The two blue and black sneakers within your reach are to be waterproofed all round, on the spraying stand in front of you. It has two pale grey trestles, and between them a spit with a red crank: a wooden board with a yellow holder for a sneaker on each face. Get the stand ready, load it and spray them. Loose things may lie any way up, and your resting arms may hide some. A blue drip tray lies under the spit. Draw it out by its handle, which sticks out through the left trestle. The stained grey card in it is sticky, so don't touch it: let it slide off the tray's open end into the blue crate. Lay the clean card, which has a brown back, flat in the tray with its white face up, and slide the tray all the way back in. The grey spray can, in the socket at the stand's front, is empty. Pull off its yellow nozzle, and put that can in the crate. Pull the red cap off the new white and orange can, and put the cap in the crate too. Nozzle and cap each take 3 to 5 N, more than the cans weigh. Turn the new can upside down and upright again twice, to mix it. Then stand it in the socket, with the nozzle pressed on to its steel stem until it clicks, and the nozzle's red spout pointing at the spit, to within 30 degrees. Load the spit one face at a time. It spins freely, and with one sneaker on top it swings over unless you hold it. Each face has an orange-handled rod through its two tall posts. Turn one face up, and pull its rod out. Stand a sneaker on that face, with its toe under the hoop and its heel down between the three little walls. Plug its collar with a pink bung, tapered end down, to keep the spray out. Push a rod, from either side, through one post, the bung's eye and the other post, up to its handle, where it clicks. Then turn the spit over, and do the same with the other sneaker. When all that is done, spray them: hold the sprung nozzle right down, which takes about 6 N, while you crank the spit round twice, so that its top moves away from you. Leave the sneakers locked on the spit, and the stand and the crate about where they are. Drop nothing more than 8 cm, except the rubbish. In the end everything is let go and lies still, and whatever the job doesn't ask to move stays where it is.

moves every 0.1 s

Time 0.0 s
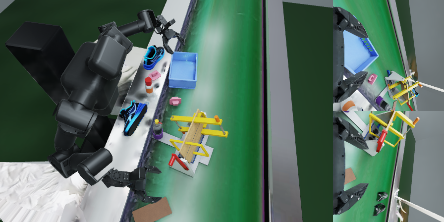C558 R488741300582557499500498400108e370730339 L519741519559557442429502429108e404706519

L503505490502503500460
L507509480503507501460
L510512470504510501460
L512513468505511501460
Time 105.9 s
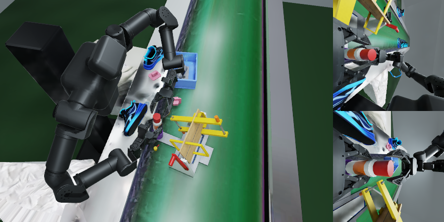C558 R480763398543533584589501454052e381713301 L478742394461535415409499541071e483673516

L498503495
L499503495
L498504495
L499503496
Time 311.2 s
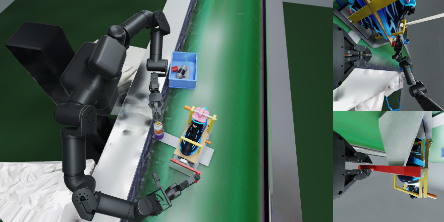C558 R530755315588499547499400500020e407712296 L478751391504540408400500495004e474680521

R490541501500500504490 L501512506503499501500
R485543504499500503490 L501512506503499500500
R484540504499501504490 L502512506503499500500
R477538507499501504490 L502512506503499501500
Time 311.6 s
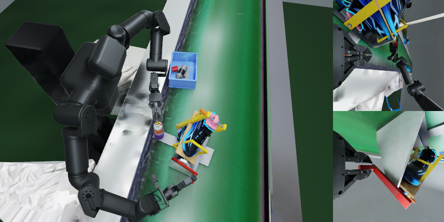C558 R527765317588499547499400500020e409715299 L478751391505540408400501495004e474680522

R474535509499500503490 L501512506503499501500
R472535510500499504490 L501512506503500501500
R474527509500499504490 L501512506504500501500
R479520507499500503490 L502512506504499501500
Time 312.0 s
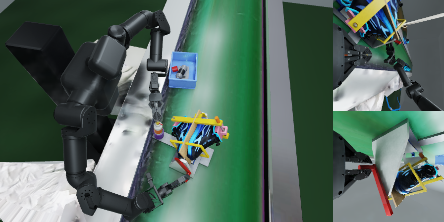C558 R520772320588499547499400500020e406717301 L478751391504540408400500496004e474680521

R481517506499500503490 L502512505503499500500
R484514505499500503490 L501512506503499500500
R486513504 L501512506503499501500
R488512502 L501512506503499501500
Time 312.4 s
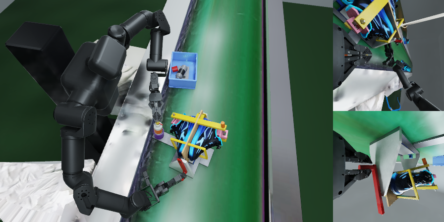C558 R515774322588500547500400500020e401717301 L478751391504540408400501495004e474680521

R489511502 L501512506503499501500
R489510502 L502512506503499501500
R489510502 L502512506503499501500
R489510502 L502512506504499501500
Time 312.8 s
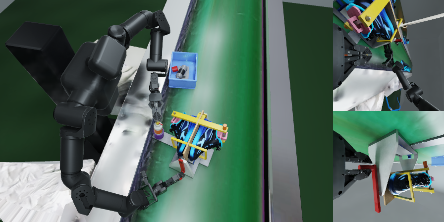C558 R513775323588500547500400500020e399717301 L478751391505540408400500495004e474680521

R492509501 L501512506504499501500
R494509499 L501512506503500500500
R495509499 L501512506503500500500
R495509499 L502512506503499501500
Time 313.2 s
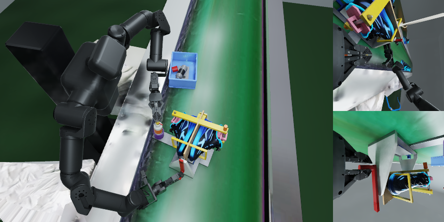C558 R512775324588500547500400500020e398717301 L478751391504540408400501496004e474680521

R495509499 L501512506503499501500
R495509499 L501512506503499501500
R495509499 L502512506503499501500
R496508499 L502512506503499500500
R496508499 L501512506503499500500
R497507498 L501512506504499501500
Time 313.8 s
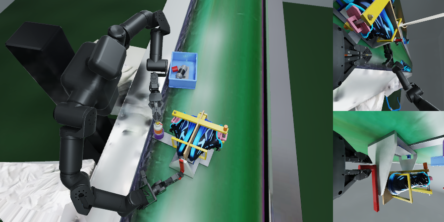C558 R512775324588500547500400500020e398717301 L478751391504540408400501495004e474680521

R497507498 L501512506504499501500
R497507499 L502512506503499501500
R497507499 L502512506503499501500
R497507498 L502512506503499500500
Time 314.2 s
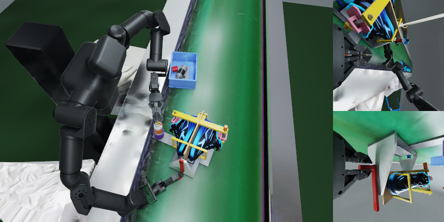C558 R512775324588500547500400500020e398717301 L478751391505540408400500495004e474680521

R497507498 L501512506503500500500
R497507498 L501512506503500501500
R497507498 L502512506503499501500
R497507498 L502512506504499501500
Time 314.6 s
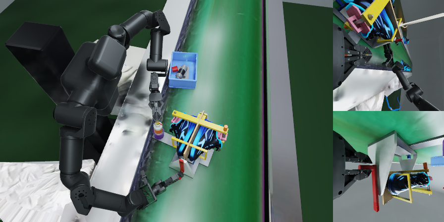C558 R512775324588500547500400500020e398717301 L478751391504540408400500496004e474680521

R497507498 L502512506504499501500
R497507498 L501512505503499500500
R497507498 L501512506503499500500
R497507498 L501512506503499501500
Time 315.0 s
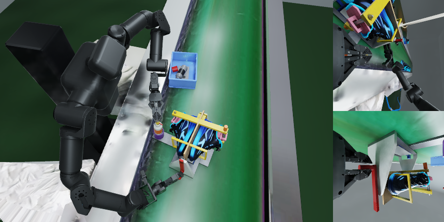C558 R512775324588500547500400500020e398717301 L478751391505540408400501495004e474680522

R497507498 L501512506503499501500
R497507498 L501512506503499501500
R497507498499500502527 L501501507503499501500
R497507498499500502527 L501490508503499501500
R498506499499500501524 L501482517502500500540
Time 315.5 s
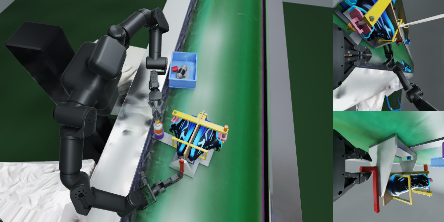C558 R511776323588502547502400501040e398717300 L478749393504542409400499495008e470678524

R499502501500500500510 L501479525501500499540
R500502501 L502481524501499499531
R492501494 L501484520500499500512
R484501487 L501485519
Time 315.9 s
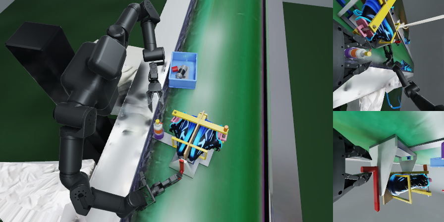C558 R509776322588501547501400500046e398716300 L477742403504543410400499495043e457673532

R480502482 L502491512
R482502483 L503497504
R485502486 L501500500
R487502489
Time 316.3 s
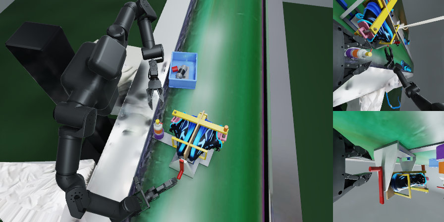C558 R502776316588501547501400501046e395714298 L477740405505543410400499495043e452671534

R490502492
R492502493
R493501495
R494501496
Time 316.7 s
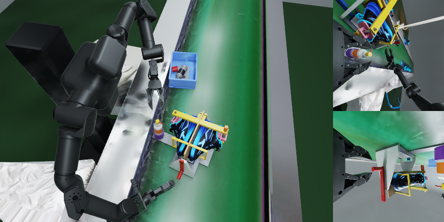C558 R499776313588502547502400501046e394712297 L478740405505543410400499495043e452671534

R495501496
R495501497
R495502496
R495502497
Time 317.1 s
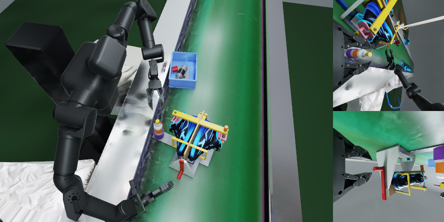C558 R498776311588502547501400501046e394712296 L478740405505543410400500495043e452671534

R497502498
R498501500
hold
hold
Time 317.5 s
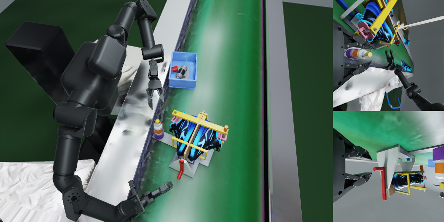C558 R497776311588502547502400501046e393712296 L478740405505543410400500495043e452671534

hold
hold
hold
hold
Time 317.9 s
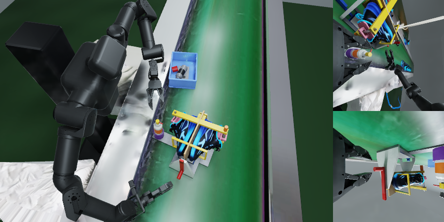C558 R497776311588502547502400501046e393712296 L478740405505543410400500495043e452671534

hold
hold
hold
hold
